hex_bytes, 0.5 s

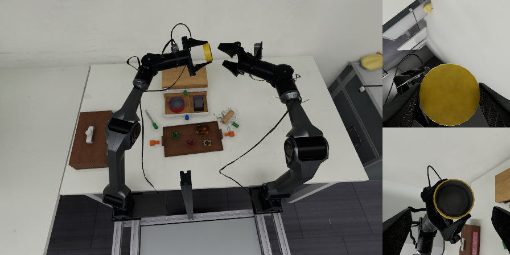R 114 556 616, -80 12 58, 27 94 19, 96. L 48 573 649, 95 5 32, -23 -61 76, 68. Camera 954, -1 87 49, 100 1 0

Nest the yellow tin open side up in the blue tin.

80080080080080080007A80F8018008008008006C3
